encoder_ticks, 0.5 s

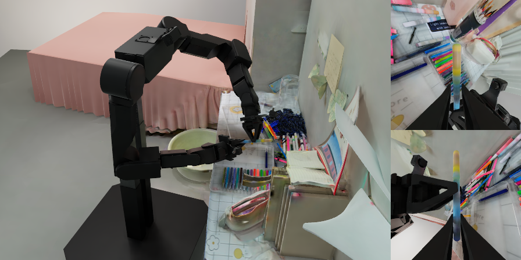R joints 4 -1 27 -92 -63 9 22, 474 86 121, 64 77 -3, 31 -29 -91, 12. L joints 54 -45 -82 109 109 31 -22, 522 84 145, 32 -62 -72, -26 -78 57, 19. Torso joints 60. Base. Camera 719 -1202 1067, -27 78 -56, 94 33 0
2097,2035,2357,998,1326,2151,2294,12,2664,1540,1112,3286,3290,2396,1792,19,60,0,0,2048

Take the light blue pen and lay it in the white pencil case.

2097,2037,2364,998,1315,2148,2281,0,2697,1473,1111,3320,3279,2369,1716,19,60,0,0,2047
